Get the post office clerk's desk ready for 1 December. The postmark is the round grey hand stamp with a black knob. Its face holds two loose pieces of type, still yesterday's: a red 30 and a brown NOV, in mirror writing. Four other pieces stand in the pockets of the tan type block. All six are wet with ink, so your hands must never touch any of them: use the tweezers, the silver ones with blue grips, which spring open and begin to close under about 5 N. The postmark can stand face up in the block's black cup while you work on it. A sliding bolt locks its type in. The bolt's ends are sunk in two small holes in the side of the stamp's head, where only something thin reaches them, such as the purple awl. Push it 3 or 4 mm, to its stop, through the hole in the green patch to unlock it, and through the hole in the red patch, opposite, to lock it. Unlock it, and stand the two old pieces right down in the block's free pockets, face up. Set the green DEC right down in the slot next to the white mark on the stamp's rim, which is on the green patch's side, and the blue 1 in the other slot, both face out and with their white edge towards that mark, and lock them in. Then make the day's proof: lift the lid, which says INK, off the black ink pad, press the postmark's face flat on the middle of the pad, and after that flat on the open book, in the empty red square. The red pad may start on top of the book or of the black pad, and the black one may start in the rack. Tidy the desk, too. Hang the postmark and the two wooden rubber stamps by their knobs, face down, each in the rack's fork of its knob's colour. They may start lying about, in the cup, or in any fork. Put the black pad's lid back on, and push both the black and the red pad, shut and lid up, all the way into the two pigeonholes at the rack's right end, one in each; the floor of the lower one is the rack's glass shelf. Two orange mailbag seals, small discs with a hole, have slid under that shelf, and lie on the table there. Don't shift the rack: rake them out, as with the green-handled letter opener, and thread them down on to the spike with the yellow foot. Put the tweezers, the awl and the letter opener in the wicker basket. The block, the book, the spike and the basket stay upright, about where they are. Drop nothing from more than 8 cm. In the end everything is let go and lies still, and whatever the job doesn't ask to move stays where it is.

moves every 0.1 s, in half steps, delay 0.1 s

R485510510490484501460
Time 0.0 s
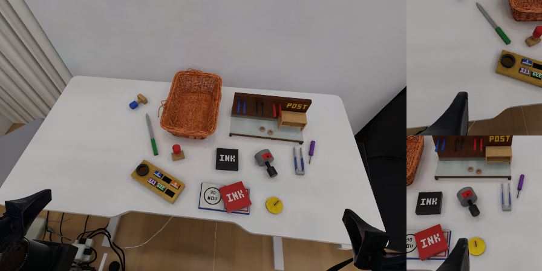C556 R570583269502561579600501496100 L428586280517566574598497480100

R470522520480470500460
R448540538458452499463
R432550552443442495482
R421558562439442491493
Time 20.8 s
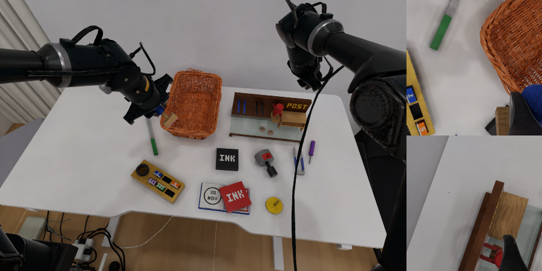C556 R578606366546585525528513405036 L477611345506592539572469562025

L648516525540568546490
L651526534541562543490
L646538545543552537490
L641542554542544531490
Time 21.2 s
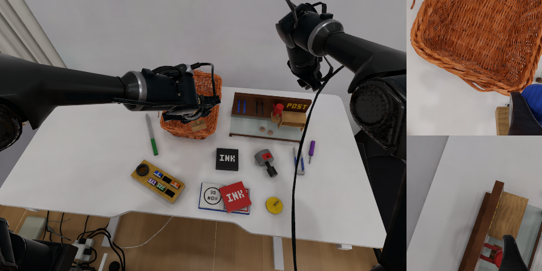C556 R578606366546585525528513405036 L501618347502583555596483521025

L632544557541534523490
L624542560540528517490
L618542561540524511490
L618542563541520507490
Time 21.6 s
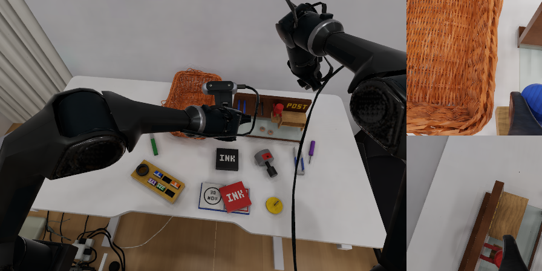C556 R578606366546585525528513405036 L522632355504571571600498496025

L589524556532514500490
L562506549524506497490
L534482532515500494490
L517468522509498495490
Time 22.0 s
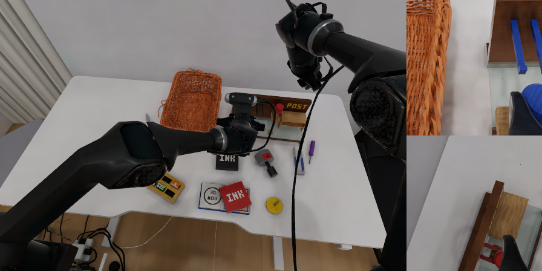C556 R578606366546585525528513405036 L535643363509560579599502487025

L506464515507498495490
L506464513505498495490
L503466512505496495490
L503468512504496496490
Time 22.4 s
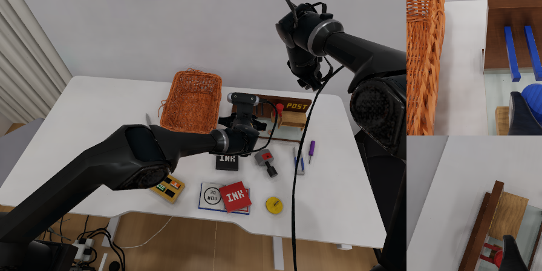C556 R578606366546585525528512405036 L536643364510558581599502486025

L503472510504496496490
L503478506
L500486502
L500490502
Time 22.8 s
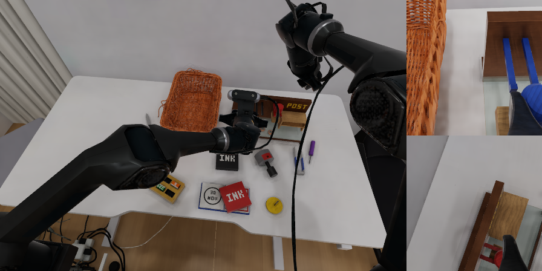C556 R578606366546585525528512405036 L537640365510557582599502487025

L500494500
hold
hold
hold
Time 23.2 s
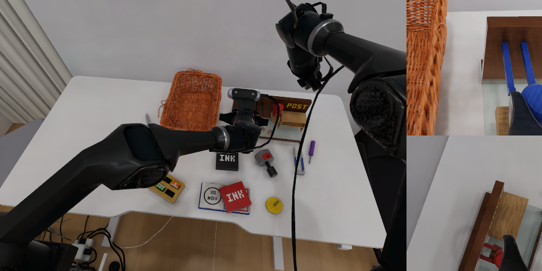C556 R578606366546585525528512405036 L537639365510557582599501487025

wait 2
L500502502
L500502504
L503502508
L503502512
L503506510
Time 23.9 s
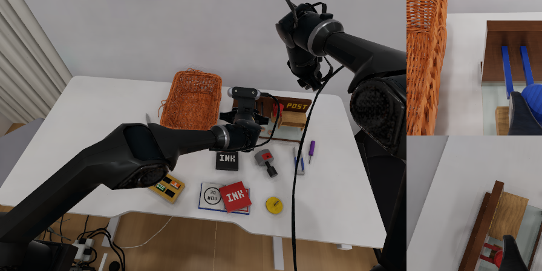C556 R578606366546585525528512405036 L538637366510556582599500488025

L501512508
L501514506
L500514504
L500512502
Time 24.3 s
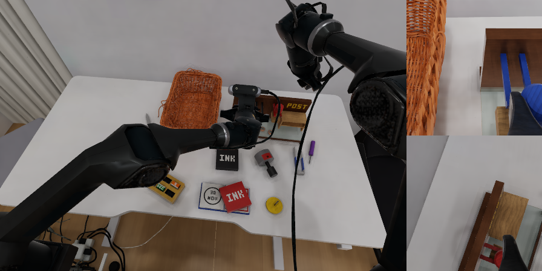C556 R578606366546585525528512405036 L538637368510556582599500488025

L500512502
L500512502
L500512500
L500512500
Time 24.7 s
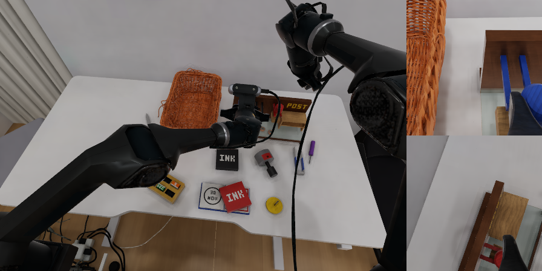C556 R578606366546585525528512405036 L538638368510556582599500488025

L500510500
L500508500
hold
hold
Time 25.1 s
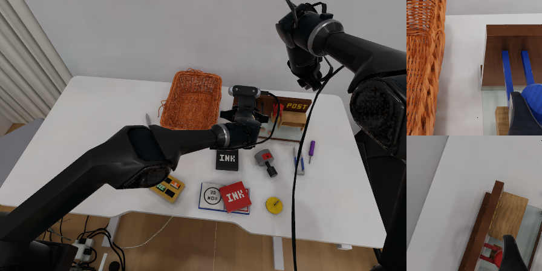C556 R578606366546585525528512405036 L538639368510557582599501488025

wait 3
L500498502
hold
L502498504
L502500504
L500502504
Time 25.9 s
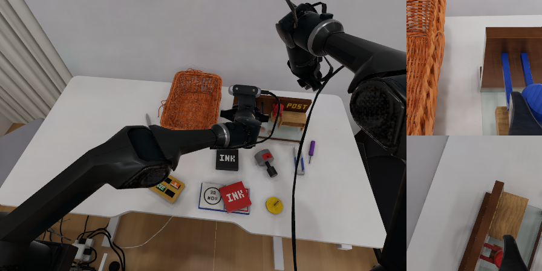C556 R578606366546585525528512405036 L538639368510557582599500488025

L498502504
L498502504
L500500504
L500500504
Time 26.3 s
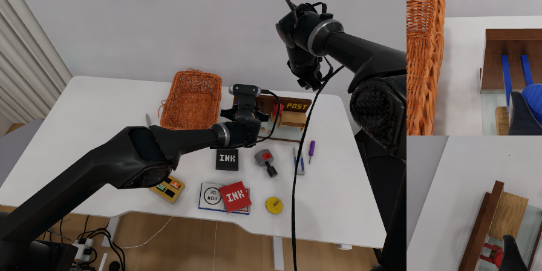C556 R578606366546585525528512405036 L538639369510557582599500488025

L500500504
L500500504
L501500506
L501500510
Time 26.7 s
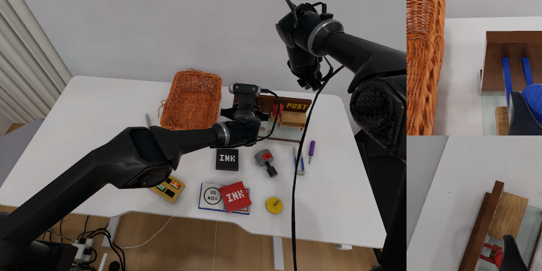C556 R578606366546585525528512405036 L538639370510557582599501488025

L504502516
L505502522500500498490
L505502522
L505502522
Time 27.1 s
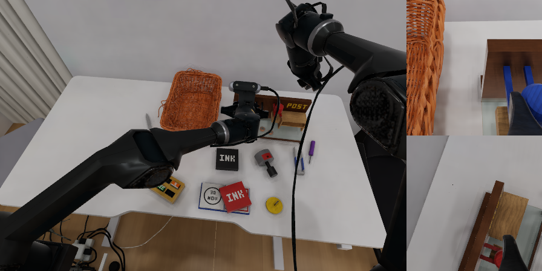C556 R578606366546585525528512405036 L539639373510556582599500488026

L504508514
L503514508
L502512502
L502508500
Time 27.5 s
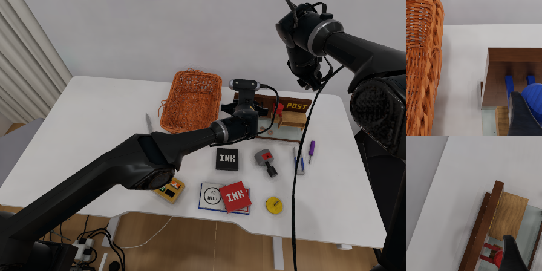C556 R578606366546585525528512405036 L539641375510557582599500488026

hold
hold
hold
L502500500502502498514
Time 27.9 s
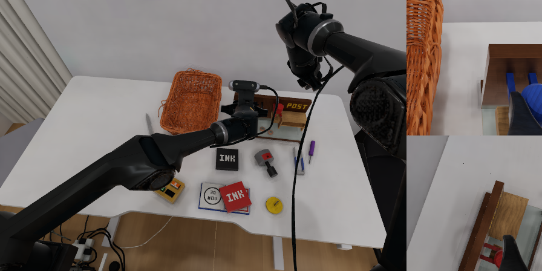C556 R578606366546585525528512405036 L539641375510557582599500488026

L502498500502500498512
L502498500502500498508
L504494500
L504496500
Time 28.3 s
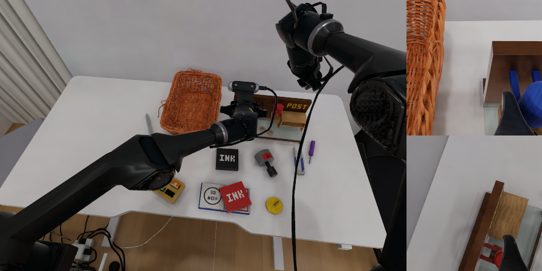C556 R578606366546585525528512405036 L538642375509557582599500489037

L504496500
L504498498
hold
hold
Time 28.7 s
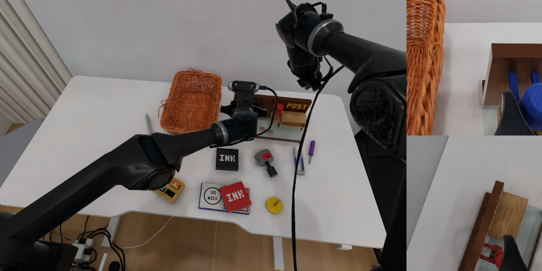C556 R578606366546585525528512405036 L538641375510556582599499489037

hold
hold
R494484487500480502511 L501494488
R491470473502462502511 L499486478
